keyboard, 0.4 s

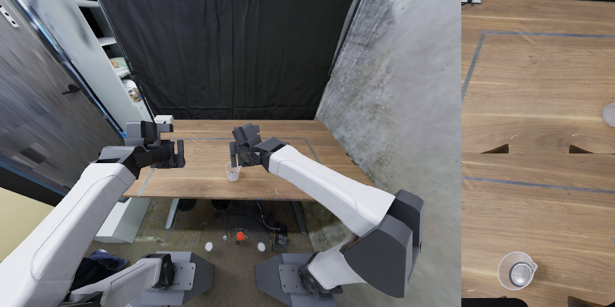R 56 447 366, -8 70 71, 99 -1 12, 74. L -234 412 335, 2 68 73, 100 -2 0, 73. Camera 642, -1 73 69, 100 1 0

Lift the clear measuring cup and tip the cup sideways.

R> a58 f29 w18 k1 q2
